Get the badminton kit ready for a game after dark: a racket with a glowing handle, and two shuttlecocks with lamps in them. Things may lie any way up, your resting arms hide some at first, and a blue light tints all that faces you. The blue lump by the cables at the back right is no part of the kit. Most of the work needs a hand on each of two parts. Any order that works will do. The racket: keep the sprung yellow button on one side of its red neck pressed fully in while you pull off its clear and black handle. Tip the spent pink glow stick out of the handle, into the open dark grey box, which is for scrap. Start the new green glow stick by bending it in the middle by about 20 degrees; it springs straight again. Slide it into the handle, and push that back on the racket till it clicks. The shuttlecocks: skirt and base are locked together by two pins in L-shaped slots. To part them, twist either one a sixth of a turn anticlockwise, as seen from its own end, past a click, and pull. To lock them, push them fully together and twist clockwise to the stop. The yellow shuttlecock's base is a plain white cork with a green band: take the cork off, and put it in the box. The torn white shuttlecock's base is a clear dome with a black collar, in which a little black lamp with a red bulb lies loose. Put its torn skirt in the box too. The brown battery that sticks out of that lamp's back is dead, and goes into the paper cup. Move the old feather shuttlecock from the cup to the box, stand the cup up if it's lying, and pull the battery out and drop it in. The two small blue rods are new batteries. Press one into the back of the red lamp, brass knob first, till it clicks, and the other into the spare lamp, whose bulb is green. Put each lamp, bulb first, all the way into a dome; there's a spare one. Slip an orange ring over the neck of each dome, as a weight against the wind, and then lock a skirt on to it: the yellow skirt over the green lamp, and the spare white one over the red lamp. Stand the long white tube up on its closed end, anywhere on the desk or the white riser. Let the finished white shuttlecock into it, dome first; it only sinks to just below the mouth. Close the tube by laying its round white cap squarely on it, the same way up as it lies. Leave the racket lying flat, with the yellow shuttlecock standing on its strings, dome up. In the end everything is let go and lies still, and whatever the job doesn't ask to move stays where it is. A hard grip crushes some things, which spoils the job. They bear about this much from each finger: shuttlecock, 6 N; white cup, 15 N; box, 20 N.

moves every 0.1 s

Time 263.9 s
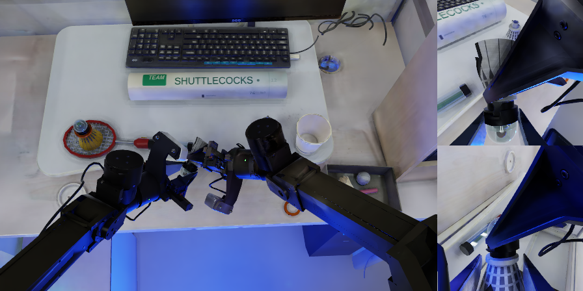C564 R483690331415547526451413496039 L482693327564554554571484432033

R500500500500500500460
R500500500500500500466
R500500500500500500466
R500500500500500500466
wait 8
R500500500502499503490 L500500500498502497490
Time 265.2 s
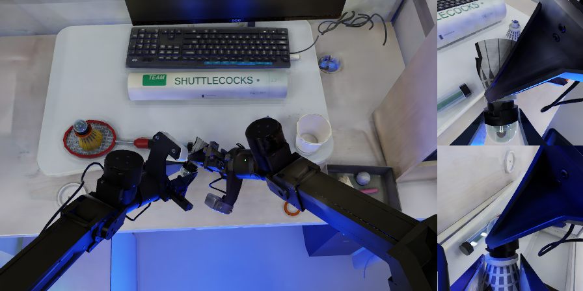C564 R483690331415546526451413496035 L482693327564554554571483432033

R500500500505497506490 L500500500495503494490
R499499499511493513490 L501499499489507487490
R499498500516490519490 L502499499485510482490
R498497500519488522490 L503498498481512478490
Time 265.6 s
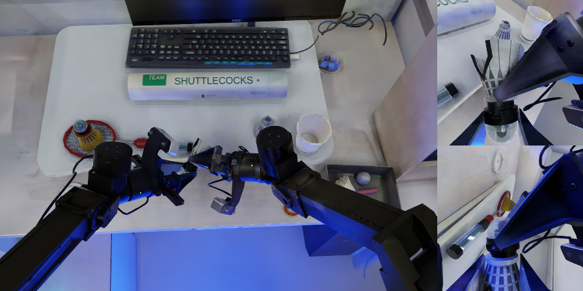C564 R483690331408532524464408483035 L482693326575550543563466430033

R498495499521488524490 L503496498481513477490
R499494498521488524490 L503494497481513476490
R500494497520488523490 L503494496482513476490
R501494496515491517490 L503493496487510482490
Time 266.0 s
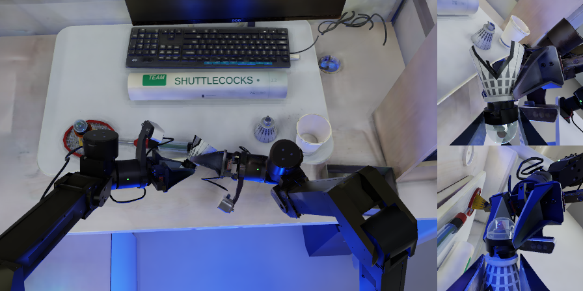C564 R482690332401496513498410457035 L482693327592532522538433436033

R501494495511493512490 L503493495490509487490
R500493495507496507468 L503492494494507491490
R500496495504497503468 L502496493495505494490
R500498495502499500469 L501498492497503498490
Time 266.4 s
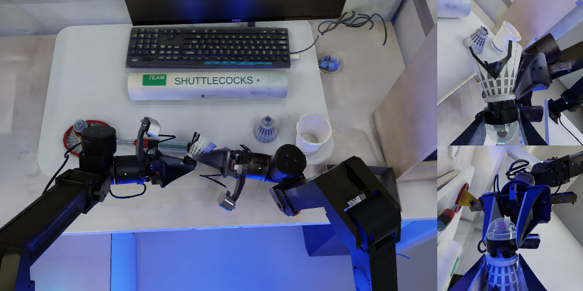C564 R483688333401487510507412453032 L482691328595525518531429437033

R500500495499499497490 L501500491498502501490
R501500497 L500501490
R502500500 L498502492
R503501503 L497505492
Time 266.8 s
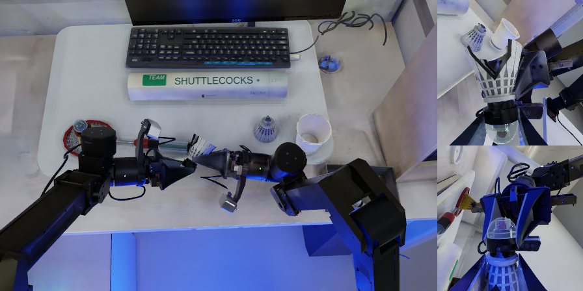C564 R483688331401490508506412453032 L482691326595526517531429437033

R504499504 L496505492
R504498504 L496504492
R503498503 L497503493
R502499502 L498502495
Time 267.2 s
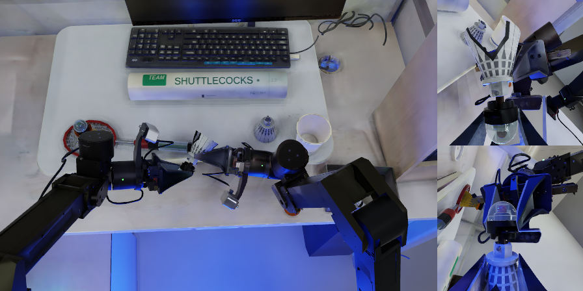C564 R484688333401490508505412453032 L481692325595526517531429437033

L499502496
L499502496
L499502496
L499501496
L499501496
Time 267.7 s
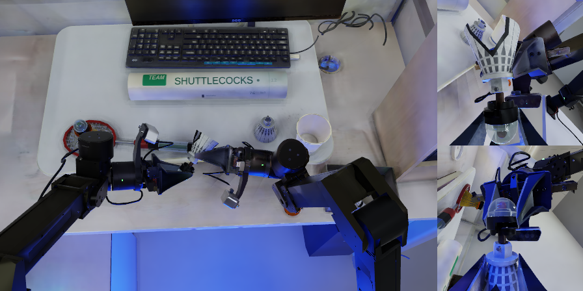C564 R484687333401490508505412453032 L481692324595526517531428437033

L500501497
L500501498
L500501498
L500501498
L500501498
L500501498
L500501498
hold
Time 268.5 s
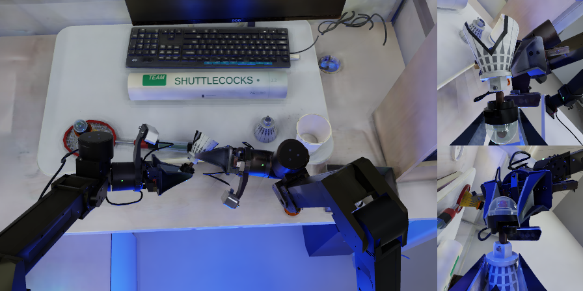C564 R484688333401490508505412453032 L481692324595526516530428438033

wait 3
R504497504 L497502497502500500490
R508495509 L494505495504500501490
R515491513499502501490 L496506499517500505490
R519489514497502501490 L498506503529500509490
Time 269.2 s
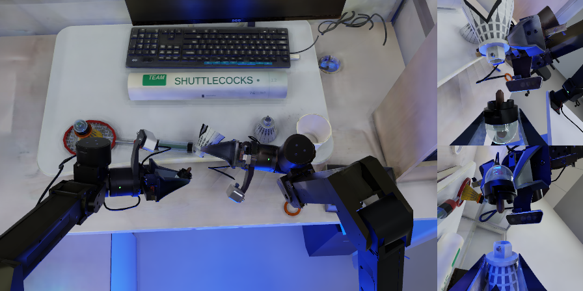C564 R488685337401489511505411454032 L480694322594527518532436430033

R532489499485509506490 L501508509543499514490
R543491484474516511490 L502509513551498516490
R554490476466523516490 L502508516555498517490
R559489476462527518490 L501506517556498518490
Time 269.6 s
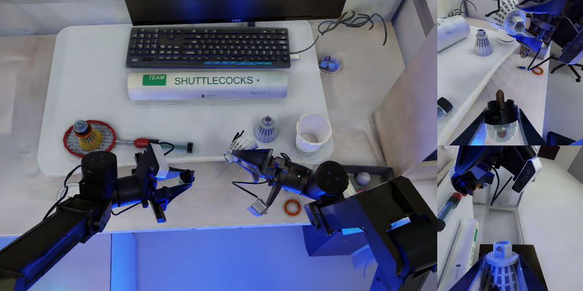C564 R506682330408487537509401486032 L481699324588531535539494408033

R563492480460528519490 L501504518557498518490
R564498483458528519490 L501504517557498518490
R564507487456528518490 L501503516552498516490
R563515490454528518490 L501500515546498514490
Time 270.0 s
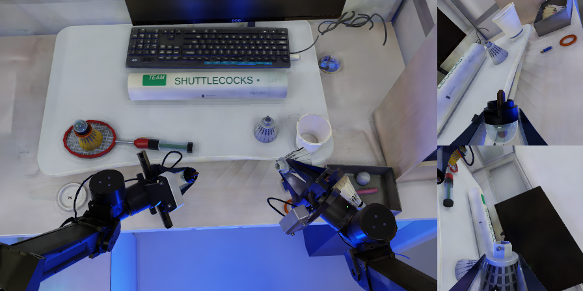C564 R531677323431495572533409525032 L481703329582523552531558425033

R563526495452528518490 L500497512534498509490
R564534497451527518490 L499497509523498506490
R563536500451527519490 L499496506513498503490
R561534500453526520490 L499497504506498501490
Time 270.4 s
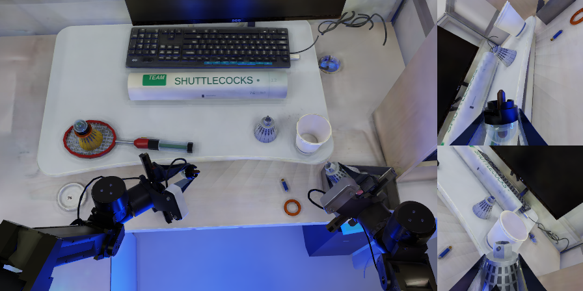C564 R557686324460531586565443550032 L481703331581516556524578443033

R560535503455525520490 L499498503502498500490
R559536505457525520490 L499500503
R551531506463522517490 L499500503
R543527505468519515490 L499500503
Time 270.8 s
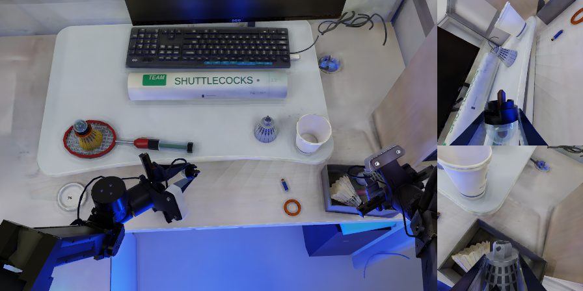C564 R580698328476567570589486543032 L481703331581516556524579443033

R529519504478514510490 L499500503
R518513501485509507490 L499500503
R507506501493504504490 L499500503
R503503500497501502490 L499499502
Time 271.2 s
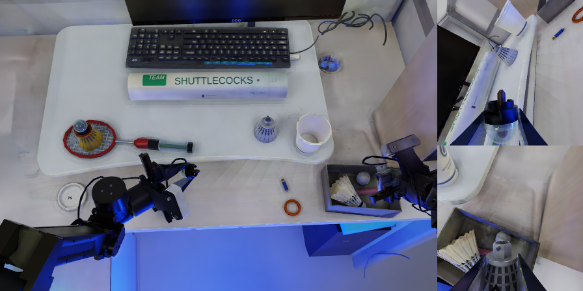C564 R587702328479577561594499534032 L481703331580516557525579444033

hold
hold
hold
hold
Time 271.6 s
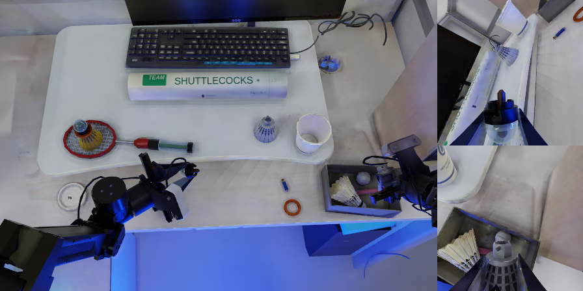C564 R587702328479577560594499534032 L481703331580515558525579444033

hold
hold
hold
hold
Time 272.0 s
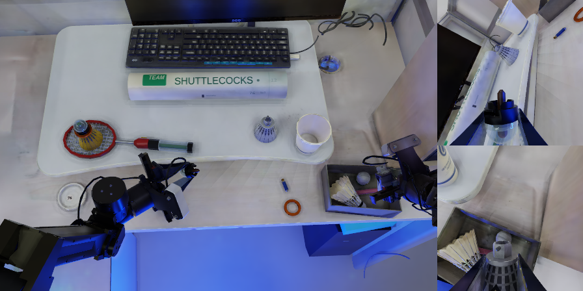C564 R587702328478577560594500534032 L481703331580515558525579444033

hold
hold
R499504501
R499509501
R499520502
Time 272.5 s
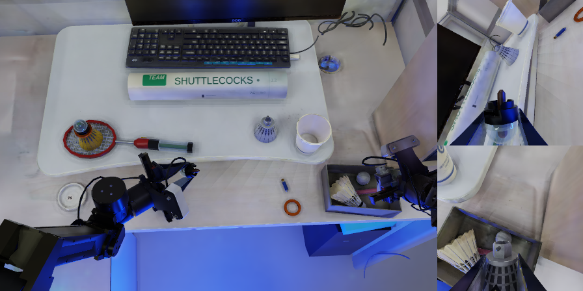C564 R587704328478577560594500534032 L481703331580515558525579444033

R499528502
R500526503
R501520503
R501514503
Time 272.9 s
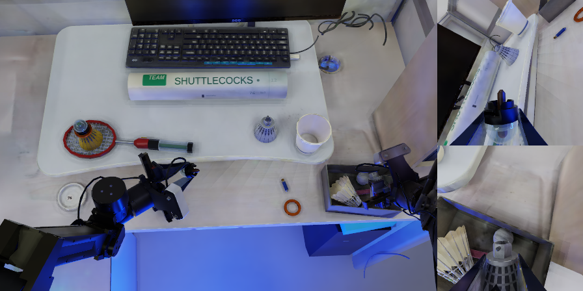C564 R586713329477577559594501535032 L481703331580515558525579444033

R501512502
R501506501
R501503500
hold
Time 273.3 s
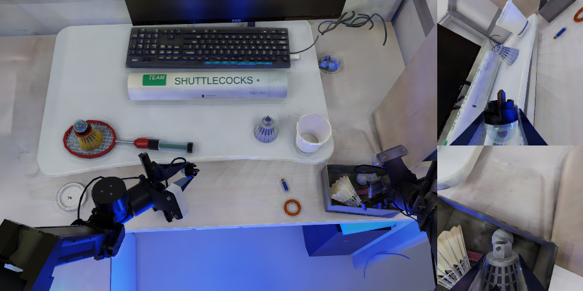C564 R586716329477577560594500535032 L481703331580515558525579444033

hold
hold
hold
hold
hold
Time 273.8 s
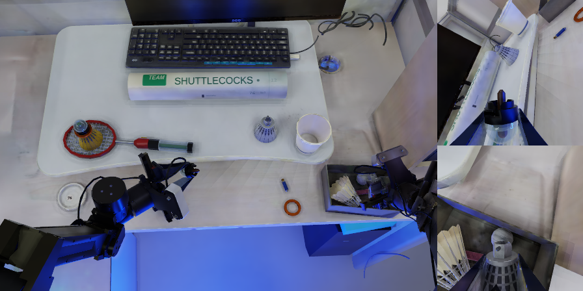C564 R586716329478577560594500534032 L481703331580515558525579444033

hold
hold
R500500500500500500514
R500500500500500500514
R500500500500500500511
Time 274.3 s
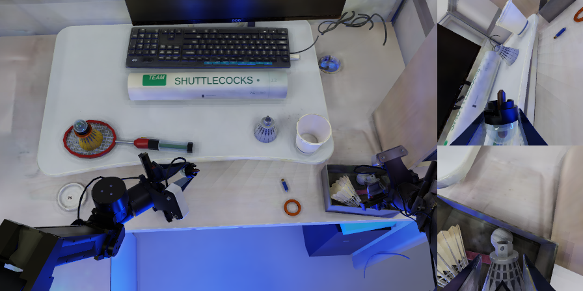C564 R586716329478577560594500534043 L481703331580515558525579444033

hold
hold
hold
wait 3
R500493500
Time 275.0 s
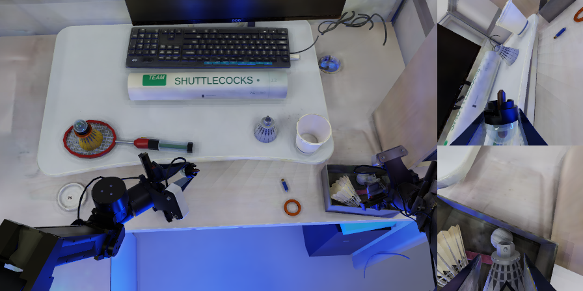C564 R586716329478577560594500534044 L481703331580515558525579444033

R500486500
R498470499
R496460498500499501500
R474469489502492503494
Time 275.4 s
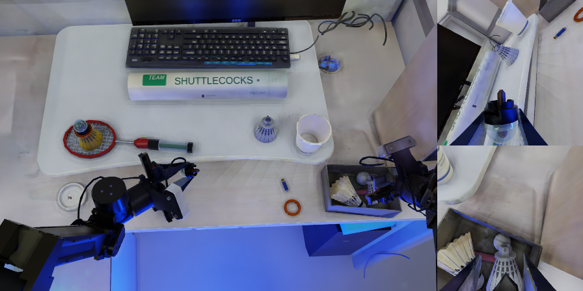C564 R585704329478576562594498535043 L481703331580515558525579444033

R452484479503485506494
R433493475504479510490
R427495477506477510492
R423494483506478511489
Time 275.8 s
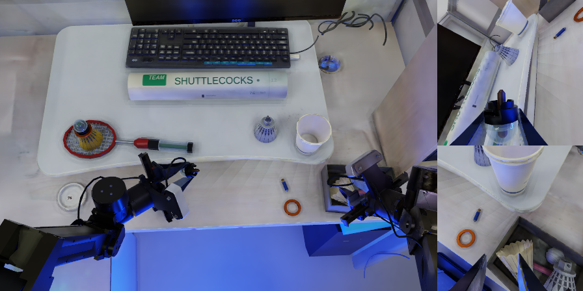C564 R561701320455569557581504558031 L481703331580515558525579444033

R423493489506479511492
R424491498505480511492
R425491505504480511495
R426491513504481511500
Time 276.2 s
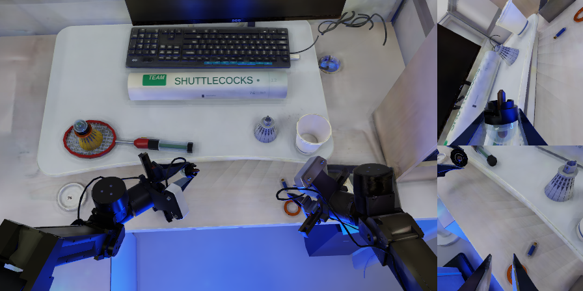C564 R531699317432559544560510579021 L481703331580515558525579444033

R427489519504481511500
R427486523504480512500
R427486523503479512500
R437489519503482510500
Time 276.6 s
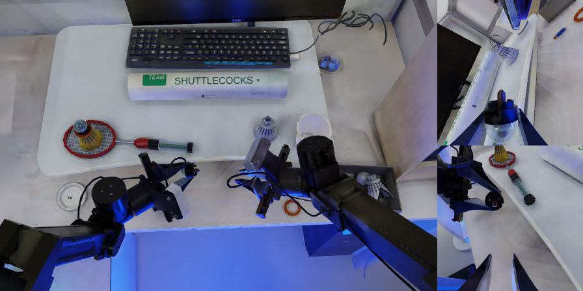C564 R504697325416548525536515592021 L481703331580515558525579444033

R447492514502484508500
R464497509501490505500
R476500505501495503500
R488500502
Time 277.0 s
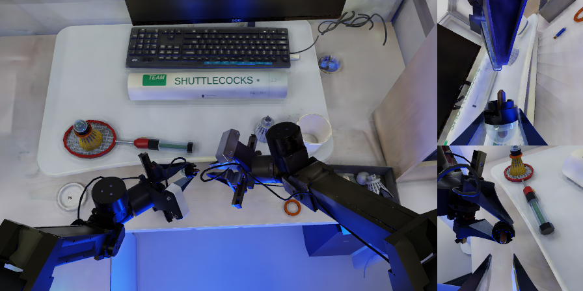C564 R491697327411544516525516596021 L481703331580515558525579444033

R495498502
R498498502
R499498502
R499499502
R499499502
R499499502
R499499502
R499499502
R499498502
R499498502
R499499501
R499499501
R499499502
R499499501
R499499501
hold
R499499502
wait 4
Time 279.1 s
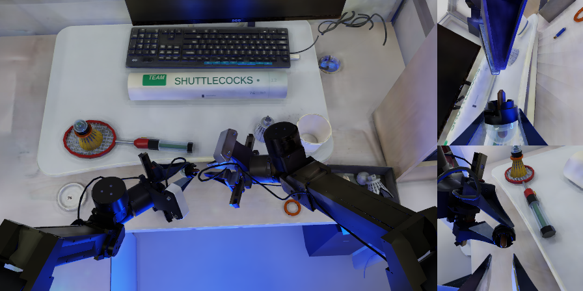C564 R490696328411543516524516596021 L481703331580515558525579444033

hold
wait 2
R496502500
R492504501500501501500
R489506501
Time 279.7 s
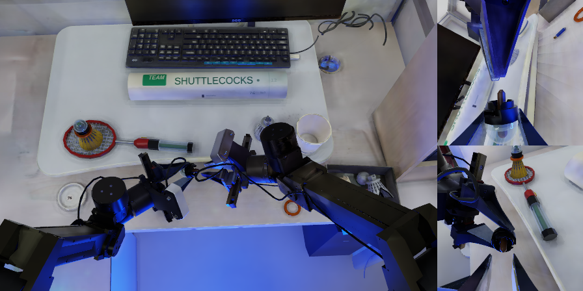C564 R488697328411542516525516596021 L481703331580515558525579444033

R489506502
R491505502
R492503502
R495501501
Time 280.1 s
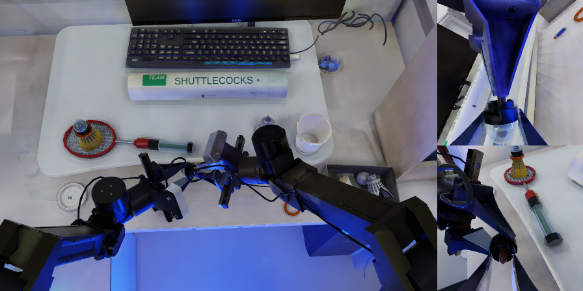C564 R484699329411542516525516596021 L481703331580515558525579444033

hold
hold
hold
hold
hold
R501499500
R502499501
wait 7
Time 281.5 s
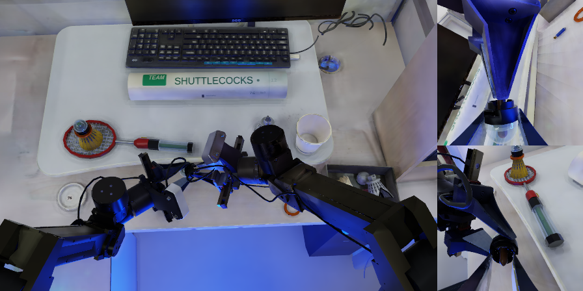C564 R484699328411542516525516595021 L481703331580515558525579444033

R500499499500500501480
R500499499500500501480
R500499500501500501493
R500499500501500500494
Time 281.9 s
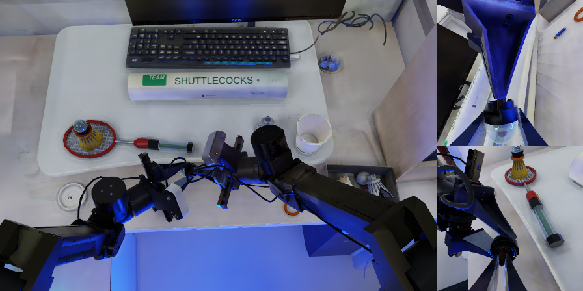C564 R484699328411542516525516596008 L481703331580515558525579444033

R500500500501500500494
R500500500500500500494
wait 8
R504498499 L498501501
R508496498 L496502501
R514494496 L495503501
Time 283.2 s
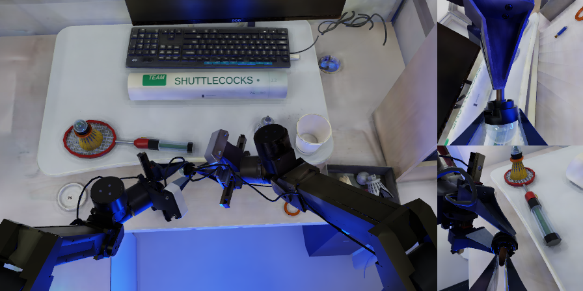C564 R486698328411542517525516595008 L480703332580515558526579444033

R518494494 L496504500
R518494494 L498502500
R517495495
R510498496
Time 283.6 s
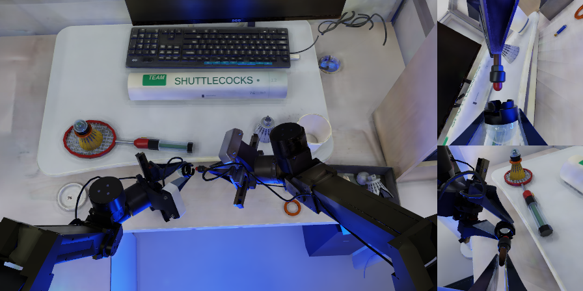C564 R492695328411541517526516595008 L479703332580515558526579444033

R504501497
R501502498
R501502498
R501502498
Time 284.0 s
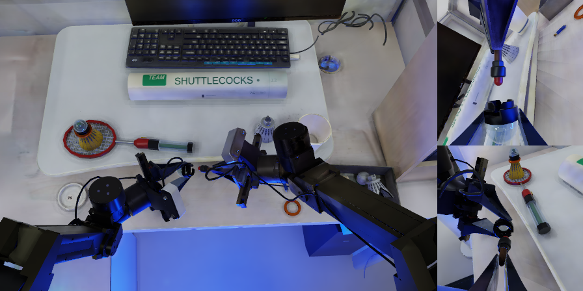C564 R493695327411542517526516595008 L479703332580515558526579444033

R500501498
R500501498
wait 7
R505499499 L497503500498498500490
R511497498 L494505500496497500490
R522497498 L495511499485491499490
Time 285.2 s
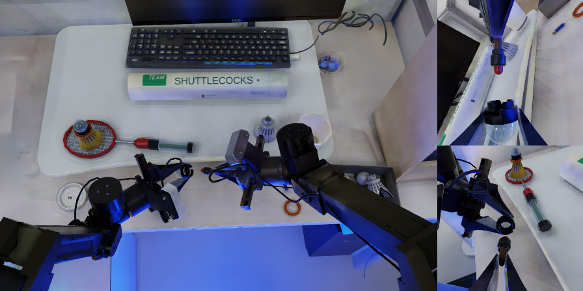C564 R496694326411542516525516595008 L478705332579518559527577442033

R532498499 L497514497475485498490
R528500498 L500520494464478497490
R519501497 L500525492457473497490
R508501497 L499528491453471497490
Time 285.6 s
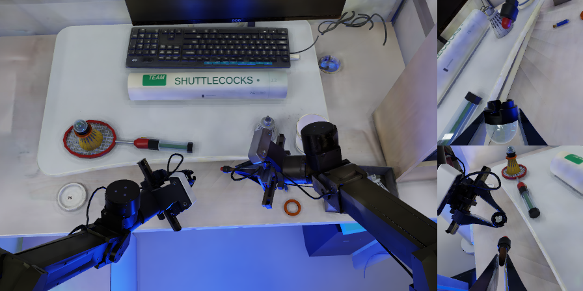C564 R506694327411542517525516595007 L480711329563542565547546425033

R502501498 L498528491452470497490
L497528490456473498490
L497527489461476498490
L497529491474484499490
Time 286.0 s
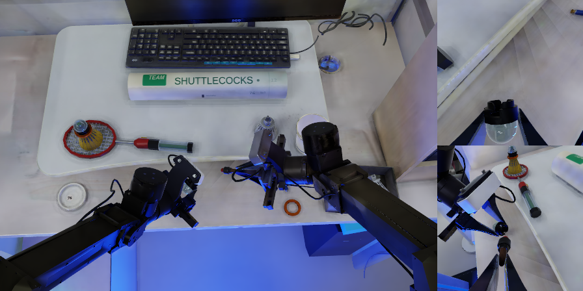C564 R506694326411542516525516596007 L480719326547570553571506430033

L497529494486491500490
L498522497495495500490
L499514500
L500505502
